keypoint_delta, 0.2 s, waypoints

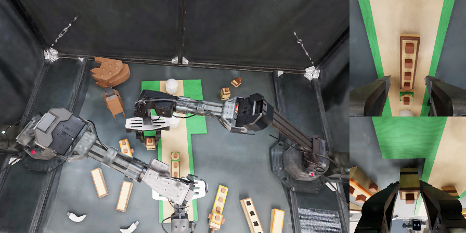R -80 835 297, 3 95 -30, 100 -1 5, 31. L 17 791 140, -2 96 27, -100 -1 -6, 47. Camera 867, 1 90 44, 100 -1 0

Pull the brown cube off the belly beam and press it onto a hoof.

R497500495483501502516501505 L474495514496500498505500499
